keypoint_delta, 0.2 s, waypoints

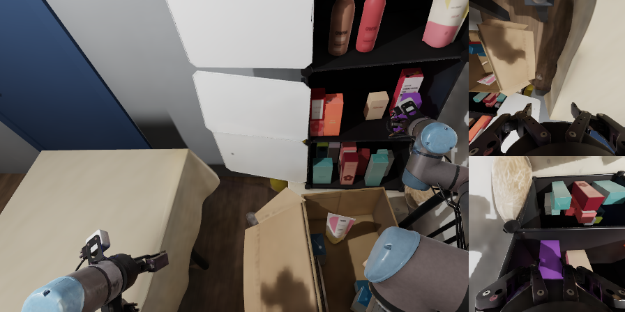R 460 861 710, 15 61 78, -98 0 19, 44. L -362 664 212, -2 86 51, -100 1 -5, 88. Camera 1254, -16 79 59, 98 20 0

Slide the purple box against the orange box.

R500500500488500503511500499
